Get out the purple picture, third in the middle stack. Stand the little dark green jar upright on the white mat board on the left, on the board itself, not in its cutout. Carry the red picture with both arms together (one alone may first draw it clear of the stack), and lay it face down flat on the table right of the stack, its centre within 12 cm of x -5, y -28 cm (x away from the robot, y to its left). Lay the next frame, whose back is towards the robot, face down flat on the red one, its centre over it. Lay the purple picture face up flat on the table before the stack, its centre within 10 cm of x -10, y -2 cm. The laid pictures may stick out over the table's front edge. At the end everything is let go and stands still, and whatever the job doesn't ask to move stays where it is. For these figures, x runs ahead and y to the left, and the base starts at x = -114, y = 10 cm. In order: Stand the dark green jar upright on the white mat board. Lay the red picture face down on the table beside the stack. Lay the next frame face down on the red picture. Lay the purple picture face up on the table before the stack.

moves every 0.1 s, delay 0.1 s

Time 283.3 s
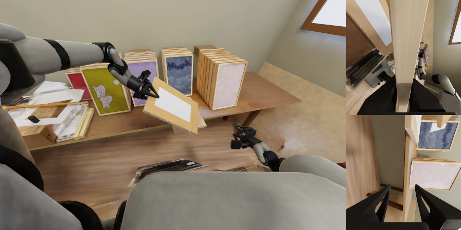C545 R590631348469533589490406532058e574607227 L482583355581558495556420479018e430516287

L509522493498490489490
L507524491497488491490
L510523494498484489490
L512524492498481487490
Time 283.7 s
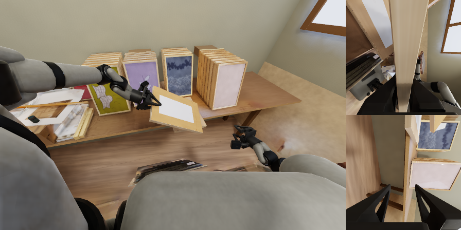C545 R590631348469533589490406532058e574607227 L485591353588547509548413489018e425520282

L509524491498480490490
L509520492498479491490e481515479
L510513495499479491490e482516480
L510512495499479491490
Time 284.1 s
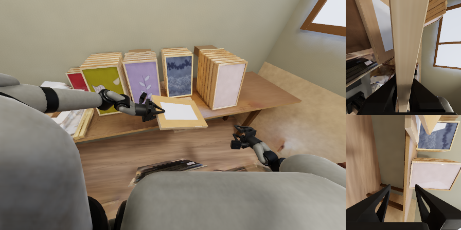C545 R590631348469533589490406532058e574607227 L490599350587537532539408501018e418525275

L508514494499479492490
L509513495499478492490
L510514493499478493490
L511516490498479493490
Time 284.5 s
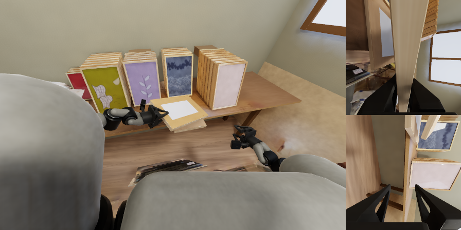C545 R590631348469533589490406532058e574607227 L493602350576530557530405509018e413534269

L513514491499480493490
L516510494501479493490
L519511493501480493490
L526509492501481492490e507556501
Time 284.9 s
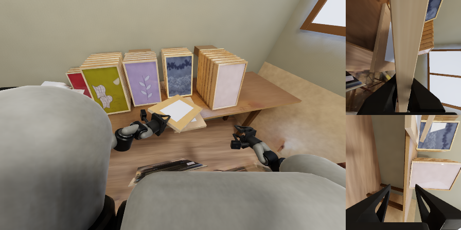C545 R590631348469533589490406532058e574607227 L496607348557526578522404516018e413546267

L528507493503482493490e513567500
L529511492503481492490
L528516490502481493490
L531513493504481494490
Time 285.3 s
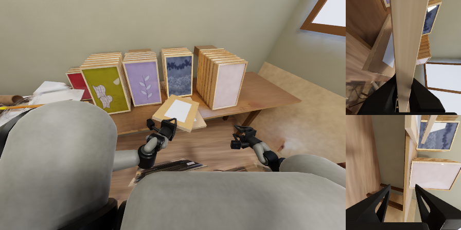C545 R590631348469533589490406532058e574607227 L504612347535519592512402515018e421568268

L532511495506481494490e551567501
L535512495506482494490e559564496
L535515495506481494490
L533519497506482495490
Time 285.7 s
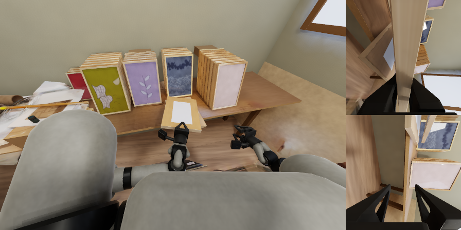C545 R590631348469533589490406532058e574607227 L514616346514511598506401510018e437588269

L531517499507483495490
L522509499505489496490
L516510498504493497490
L510510500504494499490e530517478
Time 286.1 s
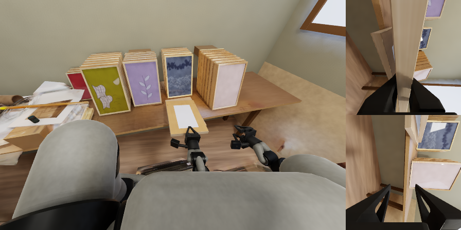C545 R590631348469533589490406532058e574607227 L522624346495505600501400505018e459602264

L511512499503495499490e530515477
L513512494501497498490
L510508495
L505503499
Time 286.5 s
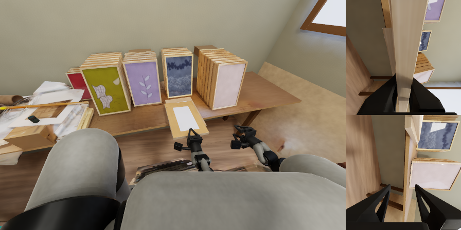C545 R590631348469533589490406532058e574607227 L525630347489502599501400502018e468606258

L503504498
L505505497
Re499501499 L505504496e505503494
L505503497e505503494
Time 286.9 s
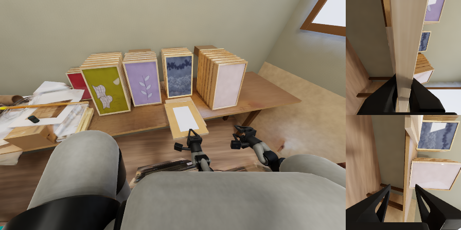C545 R590631348469533589490406532058e574607227 L525631348488501599500400501018e469607256

L505505496
Re499501499 L505504496e502501498
L504506495
L503506496
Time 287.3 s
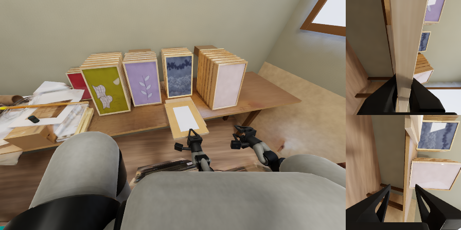C545 R590631348469533589490406532058e574607227 L525632348488499599500400499018e470607256

L503506495
L504505494
L504505494
L504505494
L502504496
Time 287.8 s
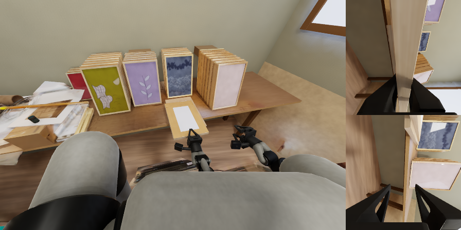C545 R590631348469533589490406532058e574607227 L525632348488499599500400499018e470607256

L501503497
L502503497
L501503497
L501503498
L501502498
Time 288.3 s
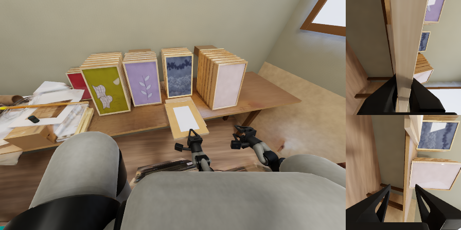C545 R590631348469533589490406532058e574607227 L525632348488499599500400499018e470607256

L501502499
L501502499
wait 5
L499501500499500500540
L499501500499500500540
L500500500500500500537
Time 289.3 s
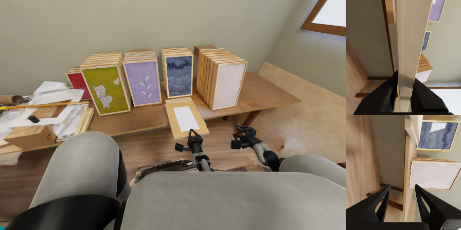C545 R590631348470533589490406532058e574607227 L526633347489500599499400500043e470607256

L499498502501500500516
L498499501
L498499501
L499498502
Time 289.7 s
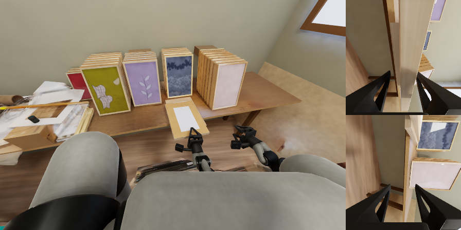C545 R590631348470533589490406532058e574607227 L526633347489500599500400500059e469607255

hold
L499501495500502500500
L498502490500504500500
L496503480500510500500
L496502474500515499500
L494504473500518500500
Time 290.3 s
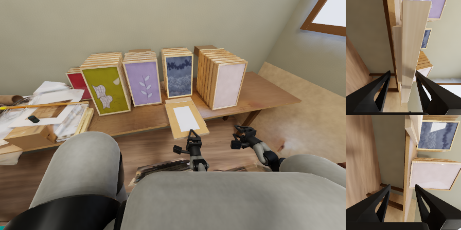C545 R590631348470533589490406532058e574607227 L525633342497500600499400500059e463606253

L494504478500519501500
L496501483501520501500
L496500485501521501500e458481497
L495498485500521501500e459478499
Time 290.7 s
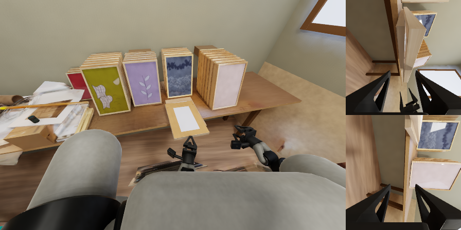C545 R590631348470533589490406532058e574607227 L524634332528500596499400501059e443599251

L494496485500520501500
L491490489499519502500
L489482493499519503500
L486478498498519505500
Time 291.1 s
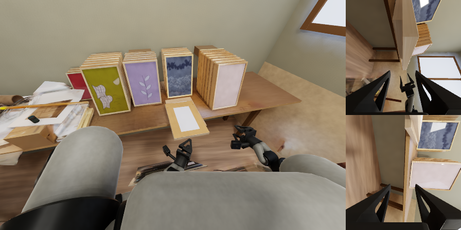C545 R590631348470533589490406532058e574607227 L521630327553502585500400502059e428587253

L483480502497519507500
L481483505498519508500
L481485507498520508500
L480487509498519509500
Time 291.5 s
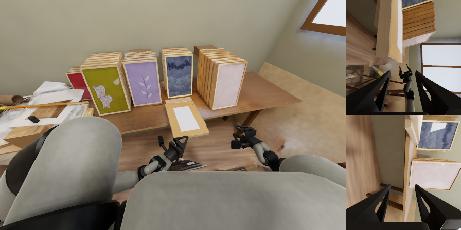C545 R590631348470533589490406532058e574607227 L515624327573511567510401506059e416570260

L480485512499518509500
L482486511499518509500
L481488511499519509500
L478490513500518511500
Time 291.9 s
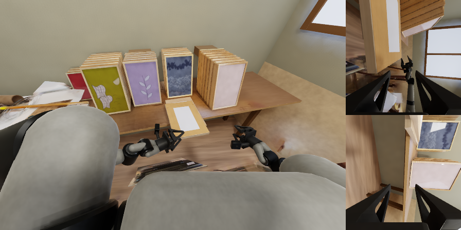C545 R590631348470533589490406532058e574607227 L510619330586519548519402504059e412557264

L478489513500517511500
L479487514501517511500e500487511
L479488515501517511500e502491513
L479488515502517512500
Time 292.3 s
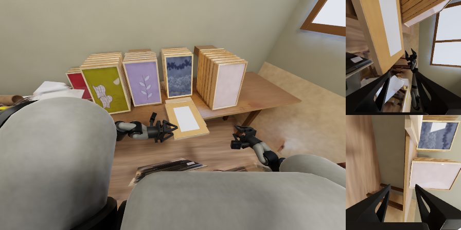C545 R590631348470533589490406532058e574607227 L500614336591533524535406496059e412549269

L481487514502517513500
L481485518503516513495
L481484520504516514495
L481484520504515514494
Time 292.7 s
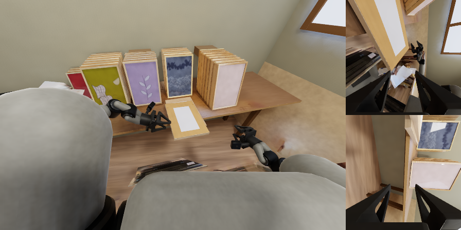C545 R590631348470533589490406532058e574607227 L491610341586550503550415484054e415545276

L482482520505515514500
L482482522506514514500
L483483522506513514500
L484484522507513514495
